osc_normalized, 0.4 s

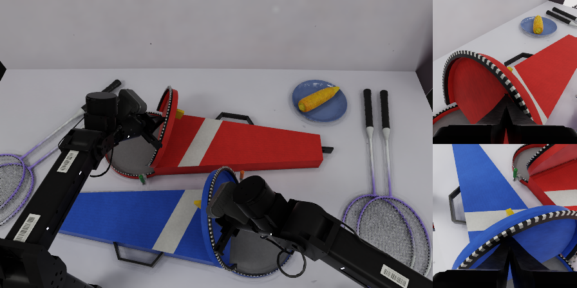R 190 2 217, 34 63 -70, 88 -48 0, 0. L 437 147 214, 59 -63 -50, -73 -69 1, 0. Camera -41 -2 880, 52 1 -85, 1 -100 0

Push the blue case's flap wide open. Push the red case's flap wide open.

[0.055, -0.255, -0.064, -0.042, 0.085, -0.156, 1.00, -0.016, 0.227, -0.062, 0.113, 0.070, 0.034, 1.00]
